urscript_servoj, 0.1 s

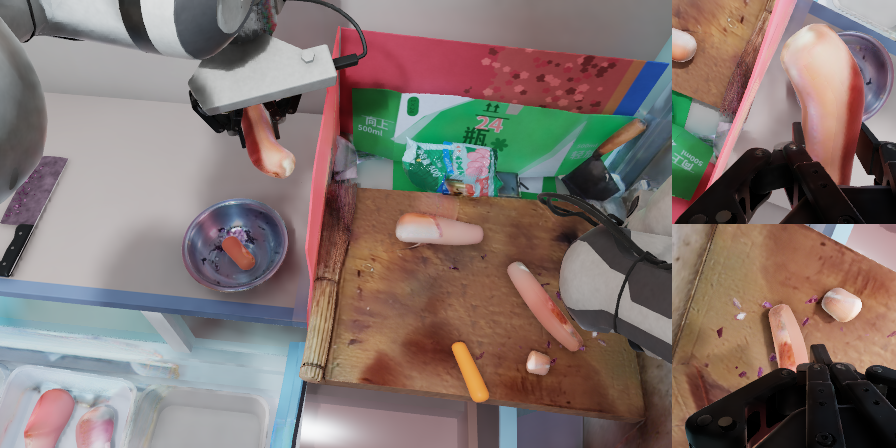R joints 35 -7 -44 -146 -8 142 -31, 442 -312 171, 0 0 -100, -46 89 0, 0. L joints -26 -1 18 -113 -2 113 -35, 551 173 354, 1 -2 -100, -45 89 -3, 41. Camera 112 0 882, 51 8 -85, 16 -99 0
servoj([0.6172, -0.1142, -0.7721, -2.5542, -0.1421, 2.4785, -0.5345]) # right
rq_move(255) # right
servoj([-0.4485, -0.0173, 0.3200, -1.9656, -0.0282, 1.9779, -0.6077]) # left
rq_move(136) # left

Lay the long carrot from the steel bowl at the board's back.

servoj([-0.4779, 0.0243, 0.2853, -1.8895, -0.0122, 1.9238, -0.7980]) # left
rq_move(251) # left
